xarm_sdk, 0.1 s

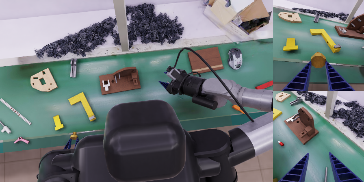R 338 -171 136, 48 61 -63, 78 -62 0, 51. L 93 299 56, 93 -12 -35, -3 -97 25, 35. Camera 82 -11 1159, 20 -2 -98, -11 -99 0
right.set_servo_cartesian([337.8, -171.1, 135.8, -179.6, -51.2, 51.2])
right.set_gripper_position(420)
left.set_servo_cartesian([93.5, 299.0, 56.4, 145.1, -64.4, 30.6])
left.set_gripper_position(286)

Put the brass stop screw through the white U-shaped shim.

right.set_servo_cartesian([338.0, -171.3, 135.7, -179.6, -51.1, 51.2])
right.set_gripper_position(413)
left.set_servo_cartesian([113.0, 284.0, 62.7, 127.4, -50.9, 50.8])
left.set_gripper_position(0)
